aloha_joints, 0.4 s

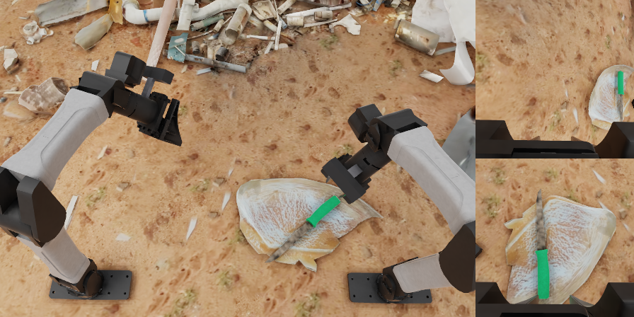R joints 18 91 73 -80 -33 -113, 228 -239 127, -29 47 -83, 79 60 7, 44. L joints -18 107 95 -58 32 4, 335 171 162, 10 -59 -80, -50 -72 47, 44. Camera -29 -6 910, 39 1 -92, 1 -100 -1
[-0.320, 1.867, 1.663, -1.020, 0.555, 0.074, 0.60, 0.321, 1.595, 1.274, -1.400, -0.572, -1.966, 0.60]

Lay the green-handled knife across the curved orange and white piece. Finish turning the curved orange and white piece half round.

[-0.320, 1.867, 1.663, -1.020, 0.555, 0.074, 0.60, 0.241, 1.492, 1.271, -1.303, -0.404, -1.478, 0.59]
